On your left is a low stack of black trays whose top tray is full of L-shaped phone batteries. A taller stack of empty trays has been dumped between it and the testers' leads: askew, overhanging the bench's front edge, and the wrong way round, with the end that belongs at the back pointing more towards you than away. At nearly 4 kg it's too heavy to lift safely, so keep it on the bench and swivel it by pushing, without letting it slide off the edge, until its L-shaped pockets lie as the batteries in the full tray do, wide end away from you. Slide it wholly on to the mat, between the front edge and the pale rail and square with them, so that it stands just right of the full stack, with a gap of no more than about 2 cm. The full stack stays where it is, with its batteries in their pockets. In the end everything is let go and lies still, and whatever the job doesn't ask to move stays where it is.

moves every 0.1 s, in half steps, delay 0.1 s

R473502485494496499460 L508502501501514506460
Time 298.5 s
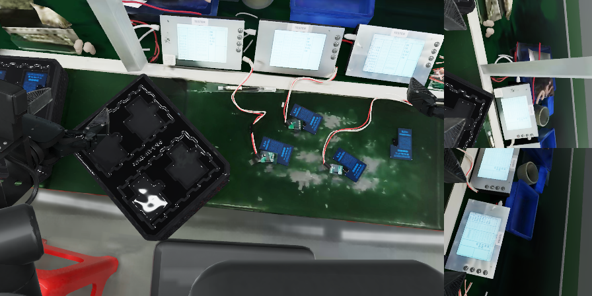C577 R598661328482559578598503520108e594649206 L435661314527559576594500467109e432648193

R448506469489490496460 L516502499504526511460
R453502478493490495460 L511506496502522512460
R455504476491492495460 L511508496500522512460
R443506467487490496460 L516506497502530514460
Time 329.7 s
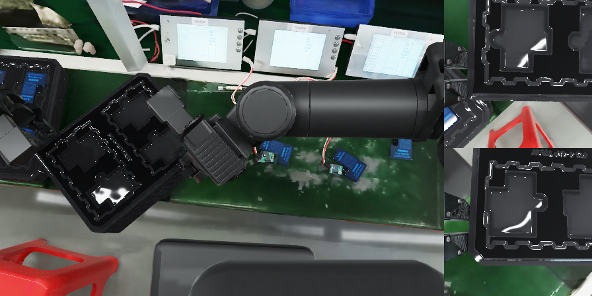C577 R486688287482598509573507567016e575603279 L407688297510599490426500433016e380585235

R500500500500500500500 L500500500500500500500
R500500500500500500500 L500500500500500500500
R499498494
R499498492
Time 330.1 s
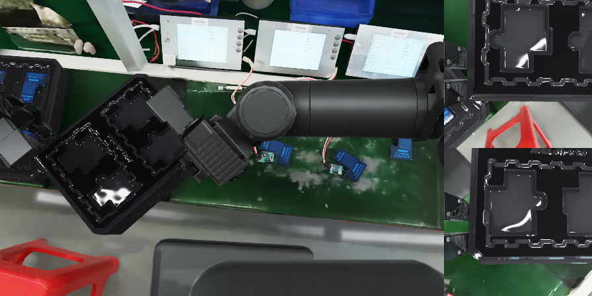C577 R486688288482598510572507569016e575603279 L407688296510599489427500432016e380585234

R499500494
hold
hold
R502500500487500506500
R502502500472500513500 L502502498
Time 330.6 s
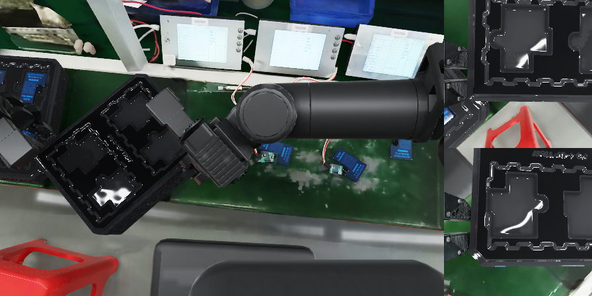C577 R485688286481598508572509569016e575603279 L407688296510599489427500431016e380585234

R508500511468502516500 L500504498500502498500
R506498513470502515500 L499504496
R501496516483502509500 L505504493
R494492521 L510504490498502500500
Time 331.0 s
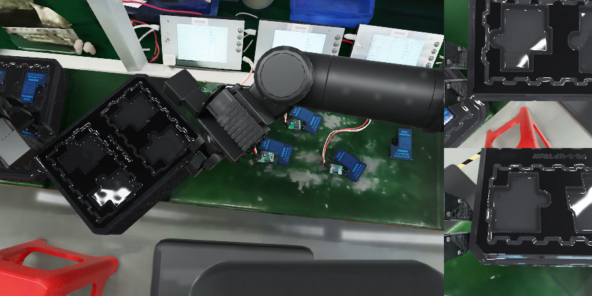C577 R486688287471595488570530565016e578602279 L407688295511599490427501432016e380585234

R486488515503502504500 L514504487496504499500
R484486515e498504498 L518504485495506497500
R483484519503502506500 L521502480495502495500
R482482524501500508500 L522502478495500495500
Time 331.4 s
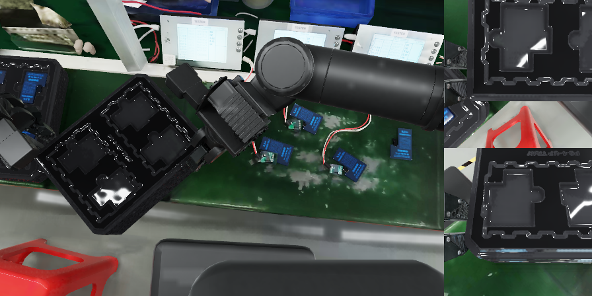C577 R486688288470595487569531565016e577602279 L407688295510599489427500432016e380585234

R481482528501498508500 L522502474497498494500
R481484532501496506500 L522502474497496494500
R500500500500500500500 L500500500500500500500
R500500500500500500500 L500500500500500500500
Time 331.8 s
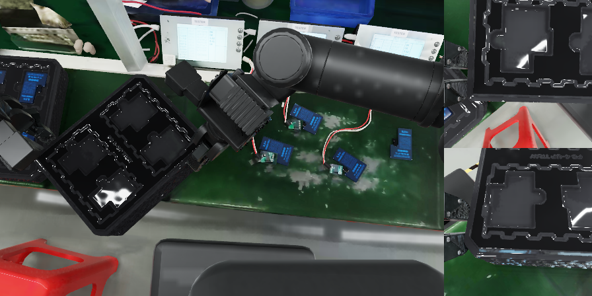C577 R486688288470594483566533567016e575602279 L407688294511599490429500430016e380585232

R498500490 L500502512
R499498494 L500500510
R499498494 L500500510
L497498509
